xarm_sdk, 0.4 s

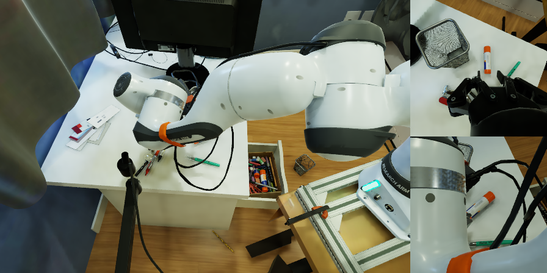R 393 488 68, 5 -49 -87, -100 -9 0, 53. Camera -115 606 800, 54 -18 -83, -32 -95 0
arm.set_servo_cartesian([393.3, 488.0, 68.3, -179.8, -29.8, -84.9])
arm.set_gripper_position(510)

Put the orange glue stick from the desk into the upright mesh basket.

arm.set_servo_cartesian([392.6, 462.1, 22.4, -180.5, -29.7, -85.1])
arm.set_gripper_position(507)
